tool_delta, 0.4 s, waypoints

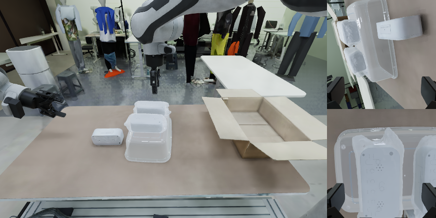R -36 316 637, 2 99 -10, -7 -10 -99, 85. L -459 386 577, 91 40 1, -40 90 20, 85. Camera 556, 0 56 83, 100 1 0

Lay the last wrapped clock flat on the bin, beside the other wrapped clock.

R603542487497498498501 L500500500500500500501
